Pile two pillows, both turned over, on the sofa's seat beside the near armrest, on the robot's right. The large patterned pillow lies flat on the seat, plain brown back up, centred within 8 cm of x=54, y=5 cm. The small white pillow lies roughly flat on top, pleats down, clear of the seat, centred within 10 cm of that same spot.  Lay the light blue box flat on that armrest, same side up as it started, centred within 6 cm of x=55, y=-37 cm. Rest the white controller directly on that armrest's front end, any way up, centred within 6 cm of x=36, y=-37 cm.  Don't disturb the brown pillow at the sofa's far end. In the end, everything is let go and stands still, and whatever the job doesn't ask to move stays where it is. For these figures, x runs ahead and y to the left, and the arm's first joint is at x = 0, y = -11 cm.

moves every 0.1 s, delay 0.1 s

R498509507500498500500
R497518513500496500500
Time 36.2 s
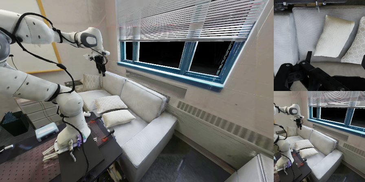C526 R423559444502600503436499577087e363505337

R494534526499492500500
R491548537499489500500
R488564550499485500500
R486575558499483500500
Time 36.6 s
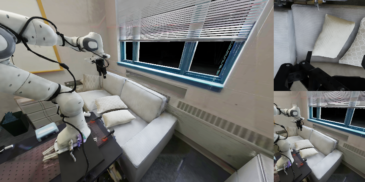C526 R422568450504600503431501572087e365502341

R484583563498481501500
R483586565498480502500
R483586567498480502500
R485586568498480502500
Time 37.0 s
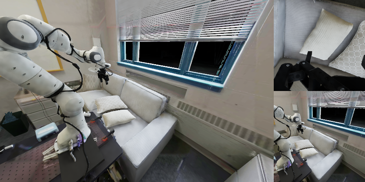C526 R417594469504600502418502557087e377495358

R486585568497480501500
R486584571497479501500
R487584574497480501500
R487586577498482502500
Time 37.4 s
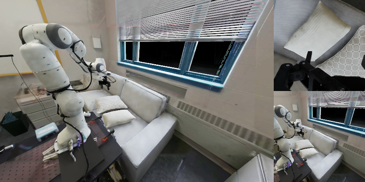C526 R413616483506600501409505540087e391494379

R487589576498482501500
R485592574499482500500
R483596568499482495500
R482599562499481492500
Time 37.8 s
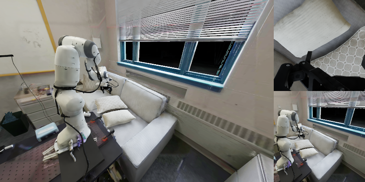C526 R409640501507600500402507520087e409504406

R481602553500480486500
R481603547502478482500
R481603539503477477500
R481603533504476474500
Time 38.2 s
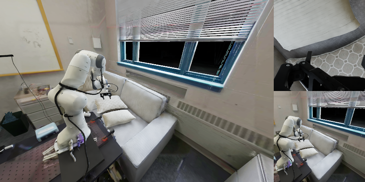C526 R402674513523597502403523495087e408527432

R482601529505477473500
R484598528506478474500
R489590527506483480500
R495582525506488485500
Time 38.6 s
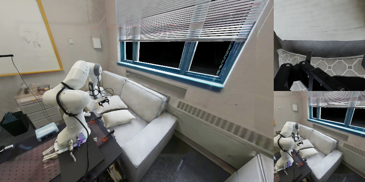C526 R396700515542590510413543476087e394546444

R502570523505493491500
R507562521504496494500
R508551520504498496500
R507544518504499497500
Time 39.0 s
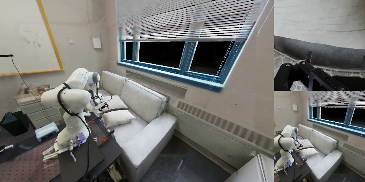C526 R395721517548586514419550470087e386567448

R504529516504499498500
R502516515504499498500
R502505514504499499500
R502499513503499499500
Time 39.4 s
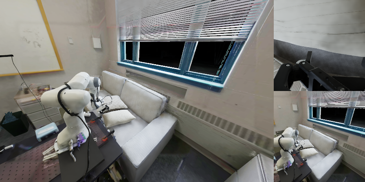C526 R396731518549586515419551471087e386577449

R502497511503499499500
R502497508
R502499505
R501500503
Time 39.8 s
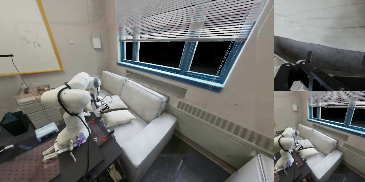C526 R396730521549585517420552471087e386578449

hold
hold
hold
hold
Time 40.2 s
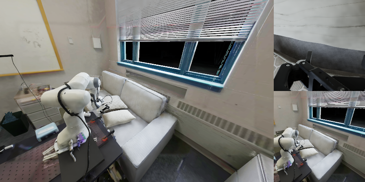C526 R396730521550585518420553471087e385578449

hold
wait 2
R500498491500504498500
R500495482501508495500
R500492471501513492500
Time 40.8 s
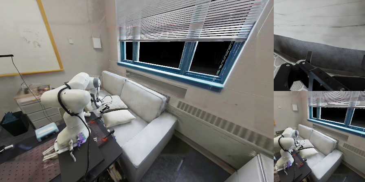C526 R396730521550585518420553473087e385579448

R500489462501516490500
R500487456501517489500
R502485453500519488500
R505483452499520488500
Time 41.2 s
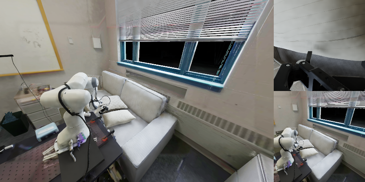C526 R395731514558580514421560485087e380578448

R506482451498520488500
R507482451498520489500
R507483451497519489500
R506484454497517491500
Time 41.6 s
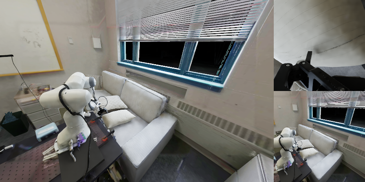C526 R396729503568573504427568500087e374578446

R504485458496515492500
R504486463496513494500
R503487466496511495500
R501487467496510495500
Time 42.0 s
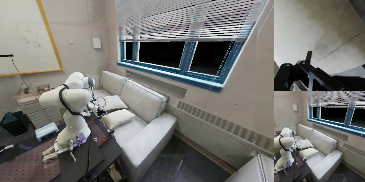C526 R398728495573568496433573508087e372578446

R498487466495510494500
R482486466495508492500
R467486466495506490500
R448486465495504487500
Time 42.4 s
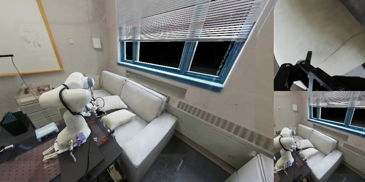C526 R397727490576564490437577512087e369578445

R435487465494503484500
R441493466493498480500
R453500467491493477500
R480508471489487477500
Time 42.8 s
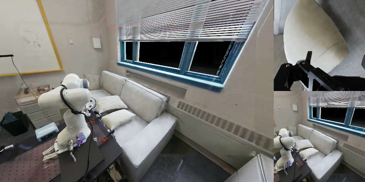C526 R378722482587548491452588508087e357585438

R502513475487484478500
R515513483487486482500
R519509491488487485500
R514503496490493490500
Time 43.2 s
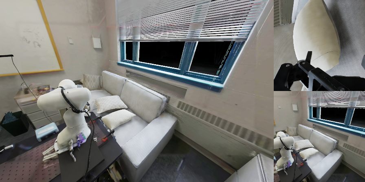C526 R378726475595532502468595496087e348596431

R507497498492497493500
R502494499494500496500
R499493498494501497500
R499493496495501497500
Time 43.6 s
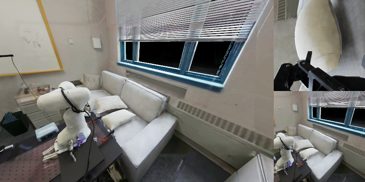C526 R380727476596528506473596492087e348600429

R500494494494501497500
R500496493495501498500
R500499493497502499500
R499500494
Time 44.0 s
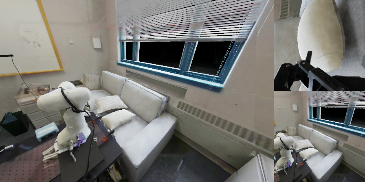C526 R380726476597525506475596488087e348600429

R500501496
R500501497
R500501498
hold
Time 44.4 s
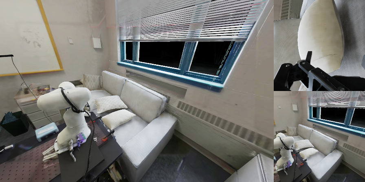C526 R380726475597525505476596488087e348601429

hold
hold
hold
hold
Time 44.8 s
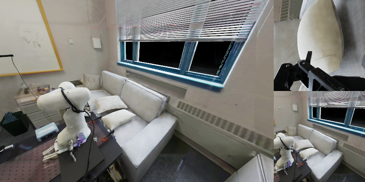C526 R380726475597525504475596488087e349601429

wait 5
R504503507500501501500
R509505513500503502500
R521508520499505502500
R532510525499506502500
R542511524500504501500
R547513520
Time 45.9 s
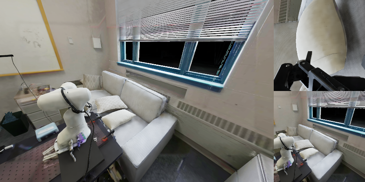C526 R388727480596526498474596489087e353603431

R541513515
R533511513
R519507511500497501500
R508504510500496501500
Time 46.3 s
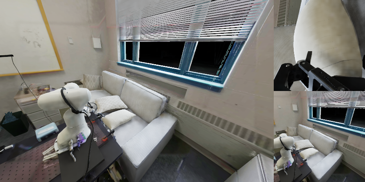C526 R399730482596526495473596490087e358605433

R501502509500496501500
R499502508500495501500
R499502508500496501500
R499502508500496501500
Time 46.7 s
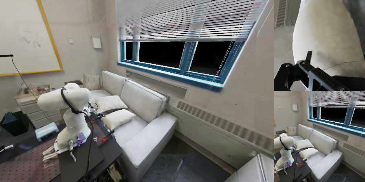C526 R400730482596527495473596490087e359605434

R500500507501496500500
R501500505501497500500
R501499503
hold
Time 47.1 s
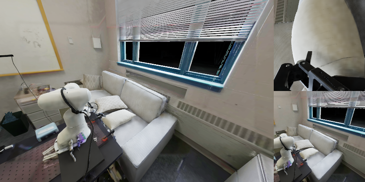C526 R400731485596528497472595489087e359605434

hold
R500499498
R500499498
hold
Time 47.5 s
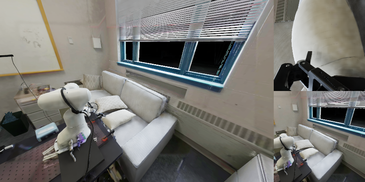C526 R400731484596527498473595489087e359605433

hold
hold
R501499500501501500460
R502499500501501500460
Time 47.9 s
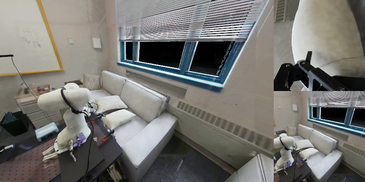C526 R400731484596527498473596489084e358605433

R503499501500500500460
R504499501500500500460
R503499500500500500460
R502501498499501501460
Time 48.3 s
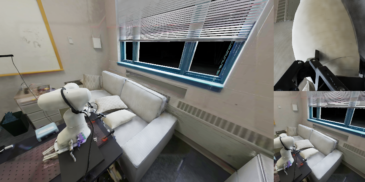C526 R400730485596527499473596489061e358605433

R500502497499501501460
R500502498499501501460
R500502498
R500502497
R500502497
R500502498
R501498499499501502490
R502494500499501504490
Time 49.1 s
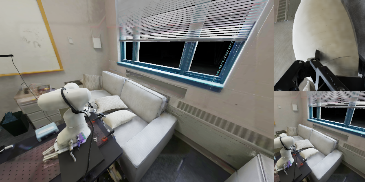C526 R401730485596526499474596489060e358604434

R504486502499501506490
R506479505499501508490
R511467507498501513490
R515457509496501516490
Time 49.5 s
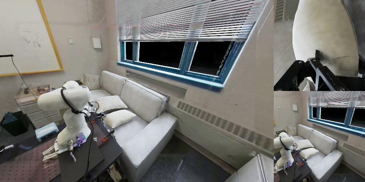C526 R402727486595530499470595488060e359597437

R524441511493501522490
R531427512489500526490
R540418514485498528490
R545414514482497529490
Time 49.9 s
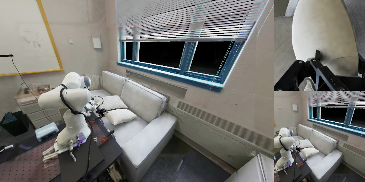C526 R408713492588547496453587483060e367573443

R549415515479494527490
R549418516477492525490
R548424521474488523490
R546428525471486521490
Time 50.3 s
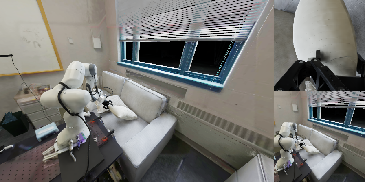C526 R427686500572568488433564463058e388543442

R541439532468484519490
R538448537466481516490
R528464540468481513490
R521476541469481510490
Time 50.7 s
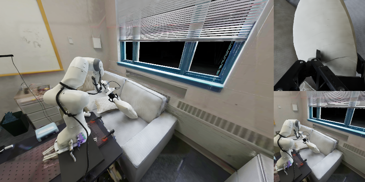C526 R440669507563575480432540438057e401534438

R512489537473484507490
R508498533476486505490
R504504527481490504490
R503505522484493503490
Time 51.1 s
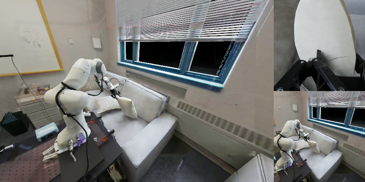C526 R445663517562574474444519419055e404538441

R502505515489497502490
R501504509492499502490
R500504505494501501490
R499504503495501501490
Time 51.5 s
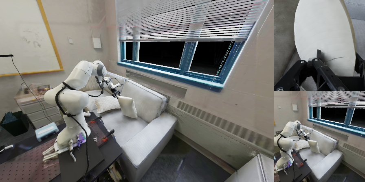C526 R446663521563572472449511415055e404544443

R498504501496502501490
R498504501496502501490
R498504500496502501490
R498505499497501501490
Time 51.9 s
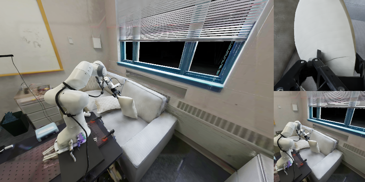C526 R446663522563572470448510415055e404545444

R498505498
R498505497
R498505497
R498505497
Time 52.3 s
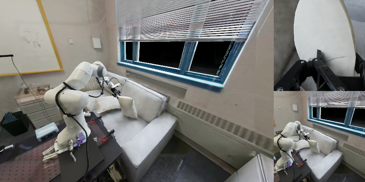C526 R446663522563571469448509415055e404547444

R499510501504501496516
R500516505510501490516
R501521506513501486516
R503523509516500484509
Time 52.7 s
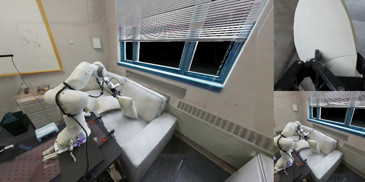C526 R445665522564570469447512416066e403548445

R504514511514499487500
R506503513512498491500
R507498514510498495500
R509495513509498497500
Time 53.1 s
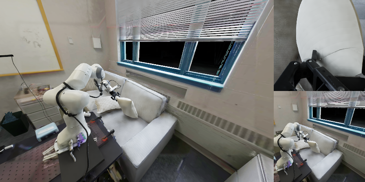C526 R444671521571565472447522418071e399551446

R510494513508498497500
R509494512507498497500
R507494508506498497500
R505494504504499498500
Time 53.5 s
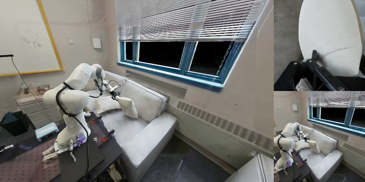C526 R445671523572565476449527418071e399551446

R503495501
R501495499
R500496498
R499497499
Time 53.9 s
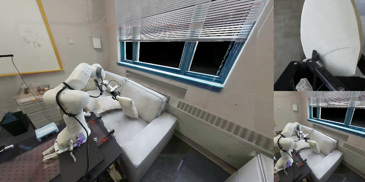C526 R447670524573565479449530419071e400551446

R498497499
R498498500
R498498500
R498499501
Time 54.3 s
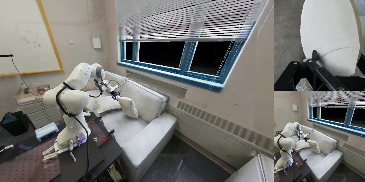C526 R447670524573565479450530419070e399550446

hold
hold
hold
hold
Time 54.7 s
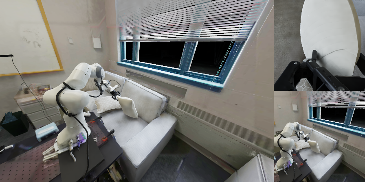C526 R446669524573565479450530419070e399550446

hold
R506500513498503500500
R511501527497505501500
R513504534496507501500
R512512535496507503500
R508518526497505503500
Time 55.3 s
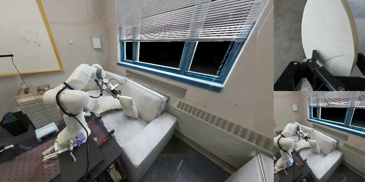C526 R449666529573563476447530420070e399555447

R504520516497504503500
R501519509498502503500
R499516504498502503500
R498516502498501504500
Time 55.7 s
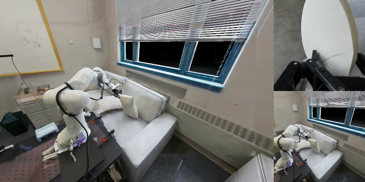C526 R451667534573563473445530422070e399564448

R498515500498501504500
R498514501498501503500
R498513500499501503500
R498512500499501503500
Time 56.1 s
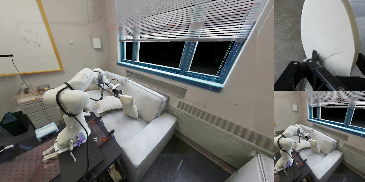C526 R451668534572563472445528421070e399566449

R499511500499501503500
R499510501499501503500
R500509501
R500508501
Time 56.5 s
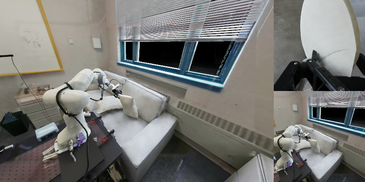C526 R451669534572563471445527421070e399568449

R500508500
R500506500
R500505500
R501505500
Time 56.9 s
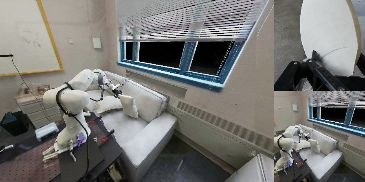C526 R450669534571564471444527421070e399569449

R501504500
R501503500
hold
R502498501
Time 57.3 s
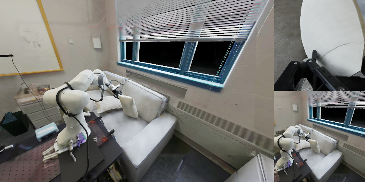C526 R450671534571564471444526421070e400570449

R501497501
R501497501
R500498501
R499498500
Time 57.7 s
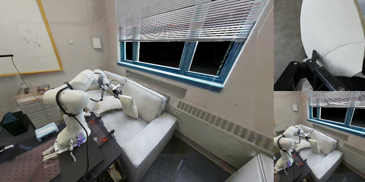C526 R451671534570565470443526422070e400570449

R499498500
R499498500500500500460
R499498500500500500460
R499498500500500500460
